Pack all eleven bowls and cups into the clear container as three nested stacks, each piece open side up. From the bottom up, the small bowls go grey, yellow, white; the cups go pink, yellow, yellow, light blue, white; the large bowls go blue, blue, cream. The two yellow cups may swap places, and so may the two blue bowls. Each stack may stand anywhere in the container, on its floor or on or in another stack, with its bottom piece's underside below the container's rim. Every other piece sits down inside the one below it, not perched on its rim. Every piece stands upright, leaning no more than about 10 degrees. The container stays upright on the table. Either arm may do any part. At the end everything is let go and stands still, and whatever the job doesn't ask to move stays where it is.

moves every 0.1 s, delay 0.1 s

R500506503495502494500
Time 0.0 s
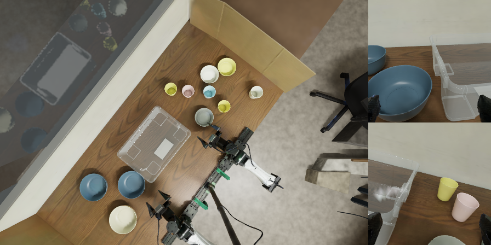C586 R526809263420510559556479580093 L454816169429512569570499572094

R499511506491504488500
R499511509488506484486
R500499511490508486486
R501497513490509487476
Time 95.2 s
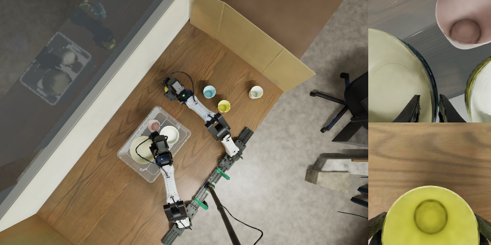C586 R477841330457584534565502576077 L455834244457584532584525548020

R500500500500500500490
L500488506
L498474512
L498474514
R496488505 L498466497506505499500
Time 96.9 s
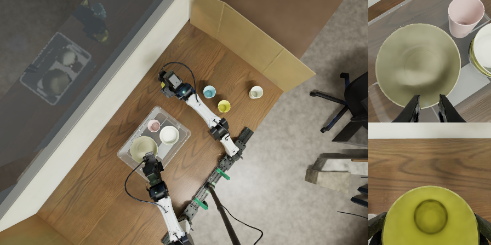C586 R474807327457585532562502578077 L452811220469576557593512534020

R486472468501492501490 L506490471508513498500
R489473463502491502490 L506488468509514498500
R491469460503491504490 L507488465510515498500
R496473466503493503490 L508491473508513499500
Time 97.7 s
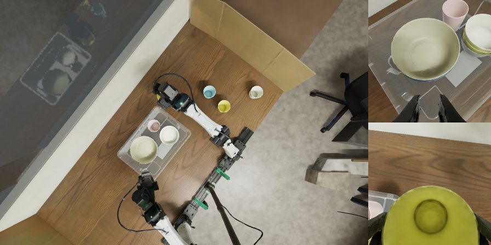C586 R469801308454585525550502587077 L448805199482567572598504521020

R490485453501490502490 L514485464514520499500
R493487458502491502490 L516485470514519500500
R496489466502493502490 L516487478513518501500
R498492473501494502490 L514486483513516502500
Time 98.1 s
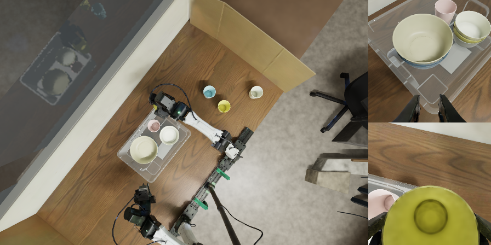C586 R465800296451585521542502591077 L448803187493561579599498511020

R500494480501496502490 L512485485512513503500
R501496483501496502490 L509484488511511504500
R501495483501497502490 L507484491510510505500
R501493483501497502490 L504484494510508505500
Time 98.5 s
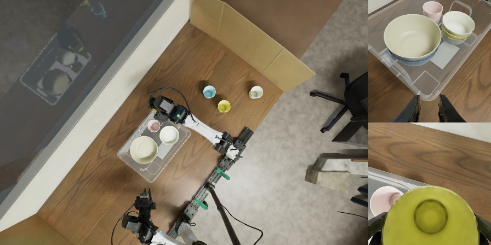C586 R464802293451585519540502592077 L450802182500557582600496503020

R500492484501497502490 L503485494509507505500
R501492485501497502490 L503486494508506504500
R501492486502497503490 L502486494508506504500
R502492486501497502490 L501486495508505504500
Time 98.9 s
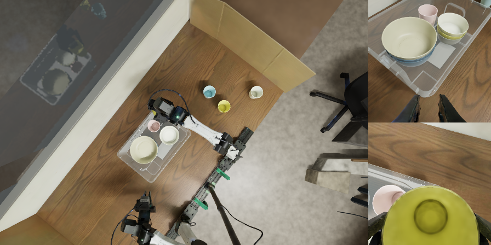C586 R463803291451585519538502592077 L451801179503555584600496499020

R502490487501497502490 L501487498508505504500
R502489488501498502490 L501488500507504503500
R503489489501498502490 L502489501506503503500
R503489489501498502490 L502489501506502502500
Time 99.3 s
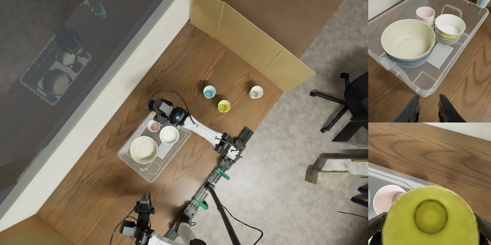C586 R463803290450585519538502593077 L450800178504554584600498496020

R503489489 L502489501506501502500
R503489489 L502489501506501502500
R502490491 L502491500504501502500
R501494495 L502493500503501502500
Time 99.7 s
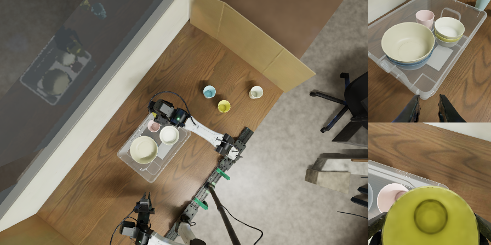C586 R464800288449584519536502593077 L450799179505550586600498495020

L501494500
R500503500 L501496500
R500503500 L501498500
R500502500
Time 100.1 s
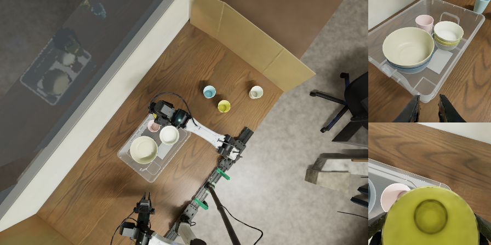C586 R464800288448584518536502593077 L451797179505549587600500495020

hold
hold
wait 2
R495503492
R490505484
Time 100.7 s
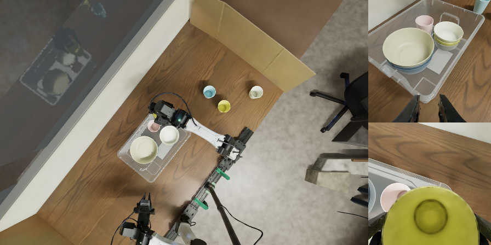C586 R463801287448584518536502593077 L451797179505549587600500495020

R486507477
R486508476
R487510480500504500490
R489513482500505499490
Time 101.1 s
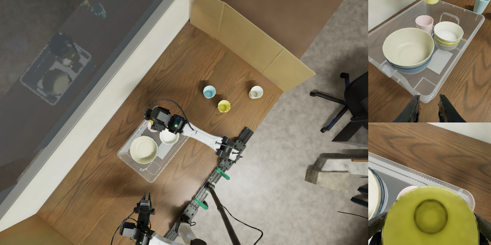C586 R457803277447583515531503595077 L451797179505549587600500495020

R492518486500506499490
R493521488501506499490
R496527493500506498490
R498528497501506498490
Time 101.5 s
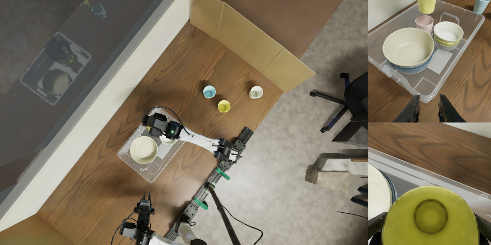C586 R453811271446583516532503595077 L451797179505549587600500495020

R500531501501505498490
R502534503500505498490
R503535504500505498490
R503536504500504497490
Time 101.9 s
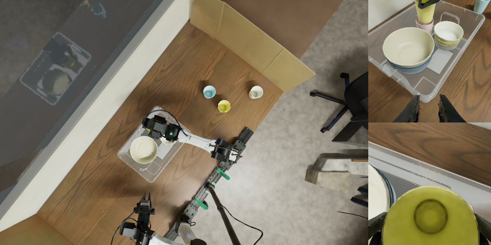C586 R452819270445582517532503595077 L451797179504549587600500495020

R504537504500504497490
R503539504500504497490
R504538504500504496490
R503536504499504495490
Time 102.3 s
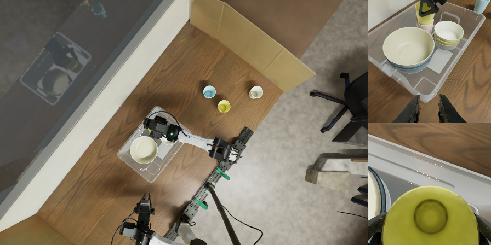C586 R452826270444581517533502594077 L451797179504549587600500495020

R501530504499504495490
R500525504499503495490
R499520504499503495490
R498518505499503496490
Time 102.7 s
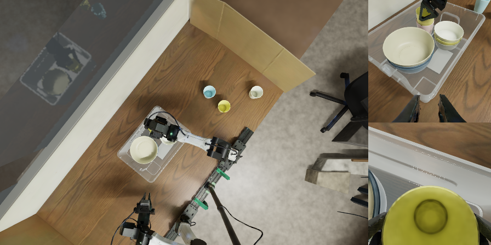C586 R452829270445582517533502594077 L451797179504549587600500495020

R498516505500503496514
R498512505500503497514
R498510505500503497509
R498510505500503497500
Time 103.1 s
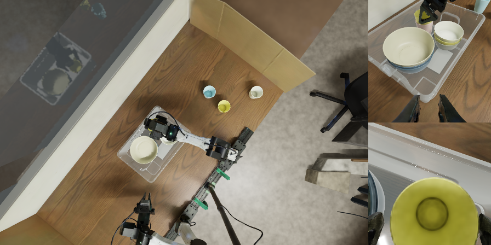C586 R452830270446582517533502594090 L451797179504549587600500495020

R498510505500503497500
R498508505500503498500
R491490506
R483472508
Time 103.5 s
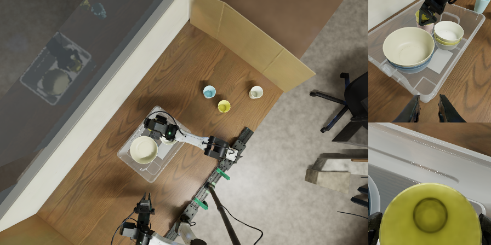C586 R452833271450585517535502594090 L451797179504549587600500495020

R489451509501502502500
R500441508501503503500
R519447509501506503500
R531449512502508504500
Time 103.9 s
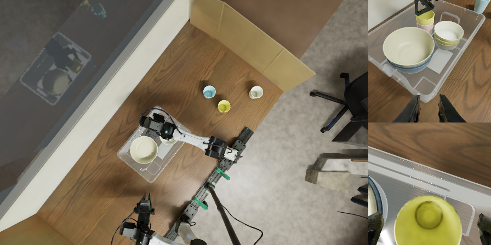C586 R451821272453586517537501593090 L451797179504549587600500495020

R541455513502509505500
R549467514502509504500
R547484511501508502500
R545495511500508501500
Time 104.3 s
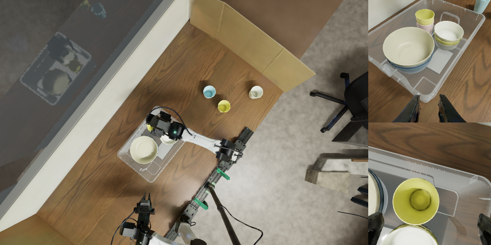C586 R463810275451584523544501590090 L451797179504549587600500495020

R546498511500509501500
R538496510501507501500
R538495512501508502500
R541497512501508502500
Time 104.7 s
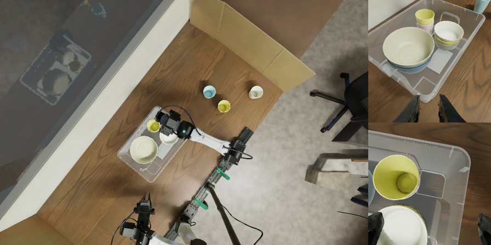C586 R474811277453584526550501587090 L451797179504549587600500495020

R535499510501507501500
R536499511501508502500
R539501511501508502500
R535501509500507501500
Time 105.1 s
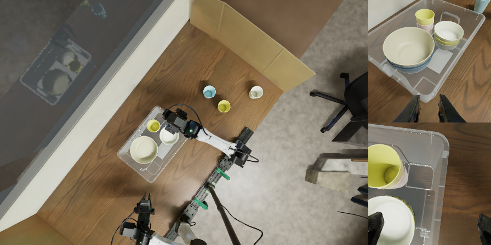C586 R484813281455584529556501583090 L451797179504549587600500495020

R536500510501507502500
R539502509501507502500
R534502507500506501500
R534501507501506501500
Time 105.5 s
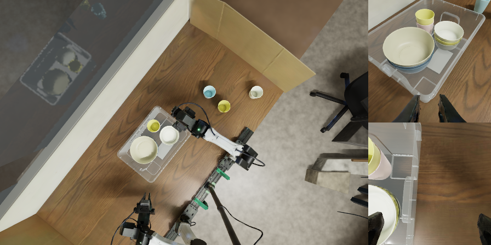C586 R495813284457584534563501577090 L451797179504549587600500495020

R538504508501507501500
R533504506500505501500
R534503507501505501500
R537504507501505501500
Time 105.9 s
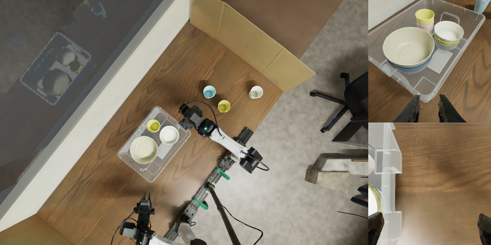C586 R504814287460584537569501573090 L451797179504549587600500495020

R532505504500504501500
R532504505500504501500
R535506505500504501500
R530505503
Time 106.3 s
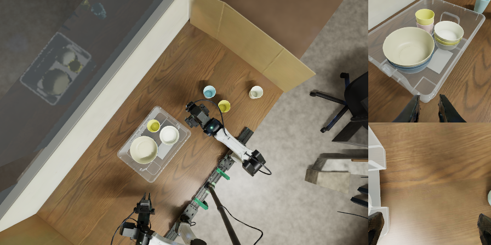C586 R515816291464584540575501566090 L451797179504549587600500495020

R531505503501503501500
R535506503501503502500
R529506502
R530506502500502501500
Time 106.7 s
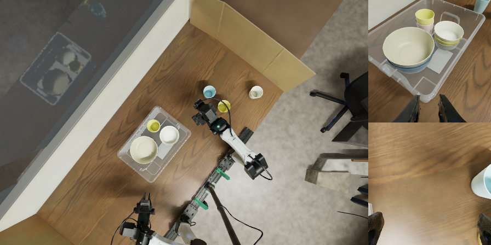C586 R525817294467584543580500560090 L451797179504549587600500495020

R533507503500503501500
R528507501
R529507501500502501500
R532508502500502502500
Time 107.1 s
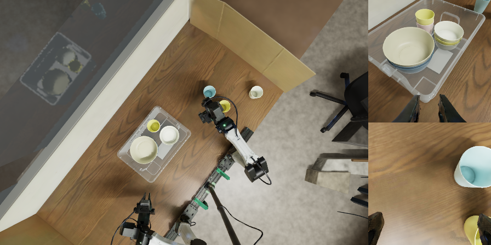C586 R534819296470584545583500555090 L451797179504549587600500495020

R527507501
R527507500501501501500
R530509502501502501500
R526508500
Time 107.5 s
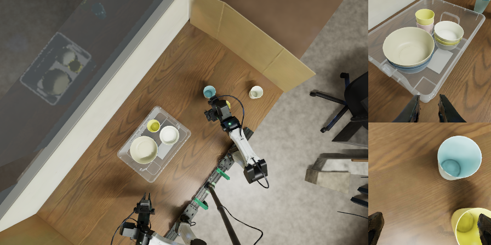C586 R545821299473584547587501549090 L451797179504549587600500495020

R523509499500501501500
R521508499501500502500
R523509500501501502500
R516508497
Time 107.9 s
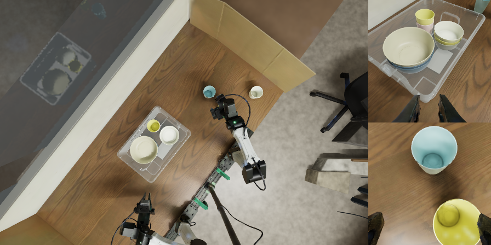C586 R553823301476584549590501544090 L451797179504549587600500495020

R511509496501498502500
R509510496500498502500
R509511495
R507511495500498501500
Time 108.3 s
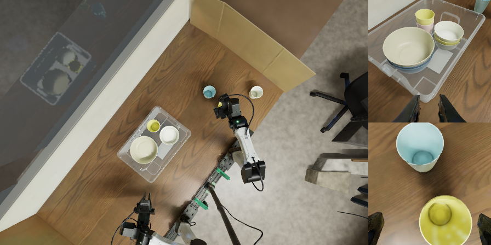C586 R557824302476583550591501542090 L451797179504549587600500495020

R506513495
R506514495499499501500
R507514495
R506514494
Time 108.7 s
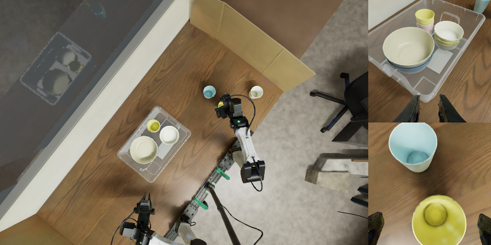C586 R559825303477583551591500541090 L451797179504549587600500495020

R504512493
R501510493
R501509493
R501509493
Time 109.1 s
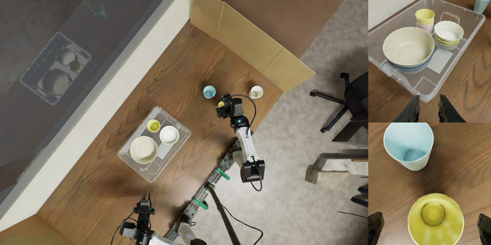C586 R560826303477583551591500541090 L451797179504549587600500495020

R501509493
R500506495
R499502497
hold
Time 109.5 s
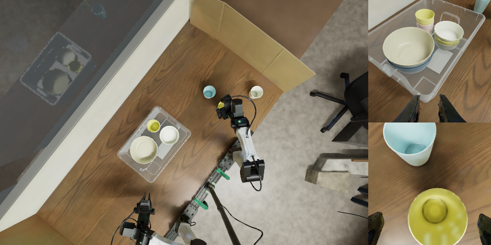C586 R560829302475584549590502543090 L451797179504549587600500495020

hold
hold
R501498501
hold
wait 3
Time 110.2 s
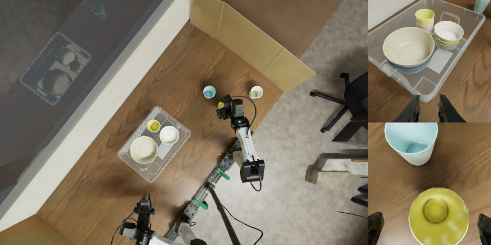C586 R560829301475584549590502543090 L451797179504549587600500495020

hold
hold
R503509502
R506517503
R506519501
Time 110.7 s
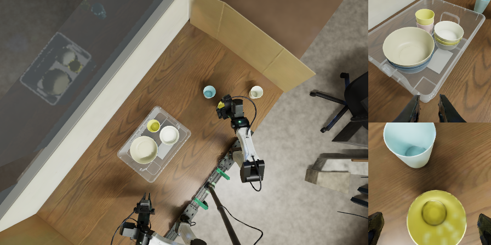C586 R561829303475582552591501542090 L451797179504549587600500495020

R503523497496500500500
R500522497497500500500
R499522497497500500500
R500521497496500500500
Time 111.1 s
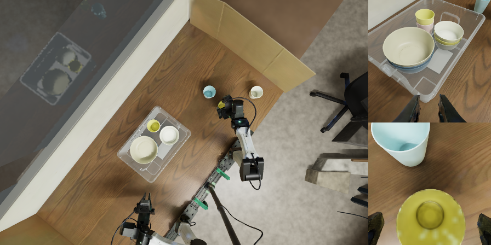C586 R562834303475582552591501542090 L451797179504549587600500495020

R500516497496500500500
R499515497497500500500
R499514498
R500516497497500500500
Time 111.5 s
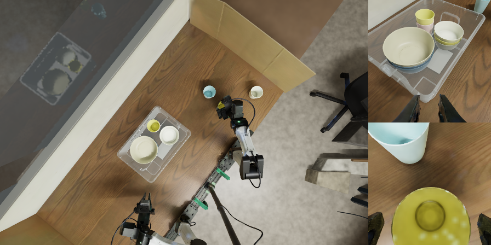C586 R562837303475581552591500542090 L451797179504549587600500495020

R500515497496500500500
R499511498496500500500
R499509499497500500500
R499507500
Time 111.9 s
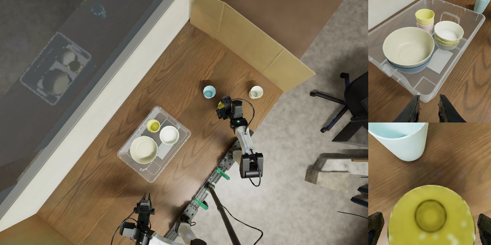C586 R562839303475582552591501542090 L451797179504549587600500495020

R499506501
R499507500497500500500
R499506500
R499505500
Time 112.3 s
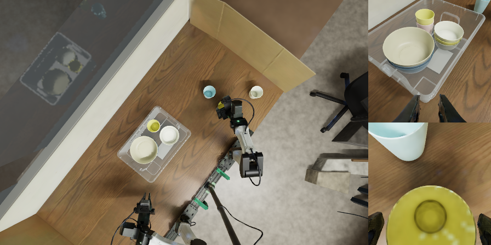C586 R562840303475582551591501542090 L451797179504549587600500495020

R499504500
R499504500
R499503501
hold
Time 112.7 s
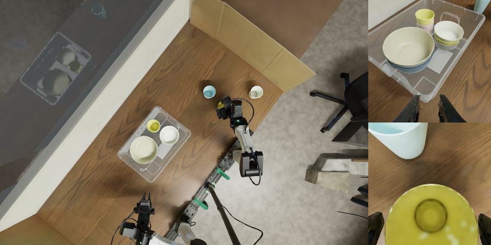C586 R562841303475583550591502542090 L451797179504549587600500495020

hold
R499498502
R499497502
R499498502
R499497502
R499498502
R500498502
R500498502
R499498502
hold
